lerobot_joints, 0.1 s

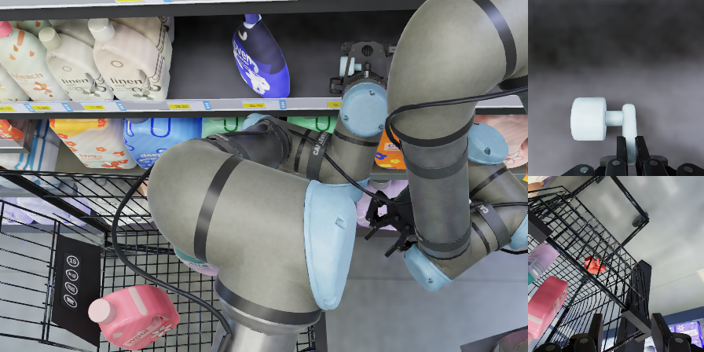R joints -72 -143 -145 22 123 72, 313 -198 -310, -11 51 -85, -81 -54 -22, 44. L joints -127 -149 -86 3 100 -12, 610 -264 -220, 61 -25 -76, -37 -93 0, 10. Camera 4 -7 860, 40 -1 -92, -27 -96 -10
{"right_j1.pos": -71.8, "right_j2.pos": -142.8, "right_j3.pos": -145.1, "right_j4.pos": 22.0, "right_j5.pos": 122.9, "right_j6.pos": 71.9, "right_grip.pos": 51, "left_j1.pos": -127.3, "left_j2.pos": -148.7, "left_j3.pos": -86.0, "left_j4.pos": 3.2, "left_j5.pos": 100.4, "left_j6.pos": -12.5, "left_grip.pos": 12}

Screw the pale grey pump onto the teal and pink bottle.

{"right_j1.pos": -71.1, "right_j2.pos": -143.7, "right_j3.pos": -142.9, "right_j4.pos": 21.8, "right_j5.pos": 124.2, "right_j6.pos": 76.1, "right_grip.pos": 39, "left_j1.pos": -127.4, "left_j2.pos": -142.1, "left_j3.pos": -93.2, "left_j4.pos": 3.4, "left_j5.pos": 99.8, "left_j6.pos": -12.0, "left_grip.pos": 0}
